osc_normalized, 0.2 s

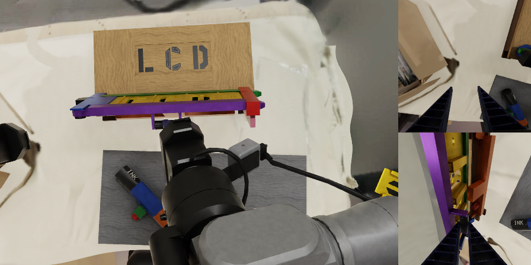R 366 37 184, 62 20 -76, -76 -6 -64, 15. L 340 300 143, 20 6 -98, 26 -97 0, 44. Camera 304 1 749, 10 -3 -100, 0 -100 3

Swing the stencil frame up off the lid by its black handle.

[-0.009, -0.007, -0.016, -0.001, 0.017, 0.001, 0.43, 0.000, 0.000, 0.000, 0.000, 0.000, 0.000, 0.14]
